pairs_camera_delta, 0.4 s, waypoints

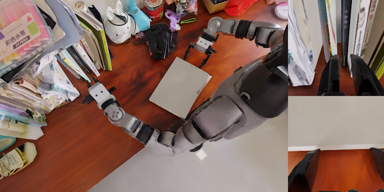R 213 -145 770, -40 79 46, -83 -52 18, 67. L -191 -55 628, -59 -73 33, 80 -57 18, 15. Camera 701, 0 -31 -95

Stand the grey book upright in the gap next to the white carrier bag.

R: position x=-12 y=+21 z=-6 rotation rx=-0.8 ry=-0.1 rz=+0.0 grip=-1 | L: position x=+19 y=+21 z=-4 rotation rx=+0.4 ry=+0.7 rz=-1.2 grip=-1
